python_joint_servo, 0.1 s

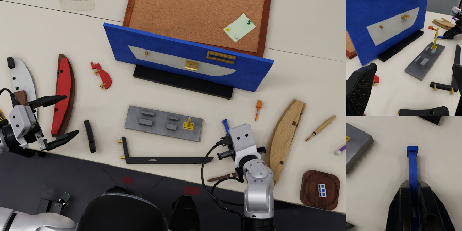R joints -11 -32 2 -17 14 52 29, 305 -160 13, 65 39 -65, 52 -86 0, 8. L joints -20 103 -69 -2 -93 -51 -52, 246 216 160, 59 -78 -20, -80 -60 0, 81. Camera 82 -54 940, 26 5 -96, 20 -98 0
right.servo_j([-0.187, -0.555, 0.036, -0.305, 0.239, 0.900, 0.507])
right.gripper.move(0.008)
left.servo_j([-0.347, 1.800, -1.207, -0.042, -1.620, -0.895, -0.904])
left.gripper.move(0.081)

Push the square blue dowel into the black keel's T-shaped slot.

right.servo_j([-0.188, -0.564, 0.017, -0.350, 0.251, 0.946, 0.514])
right.gripper.move(0.000)
left.servo_j([-0.405, 1.752, -1.189, -0.036, -1.495, -0.786, -0.846])
left.gripper.move(0.041)
